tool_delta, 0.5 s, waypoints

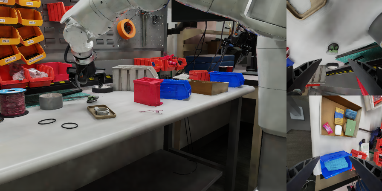R 475 78 1335, -27 94 21, -72 -34 61, 82. L -223 167 994, -6 77 64, -100 -5 -4, 75. Camera 239, 0 20 98, 100 0 0

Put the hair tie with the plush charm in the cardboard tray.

R500500500500500500501 L520491548499495496501
